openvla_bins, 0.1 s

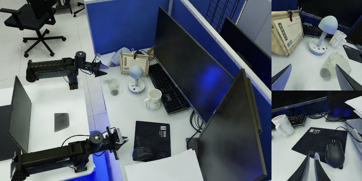R -50 250 1038, 86 -10 49, 34 83 -44, 10. L -195 -132 1347, 97 21 12, 0 48 -88, 89. Camera 1075, 0 -64 -77

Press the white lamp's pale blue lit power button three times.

127 119 137 132 118 126 0 128 128 128 128 128 128 255
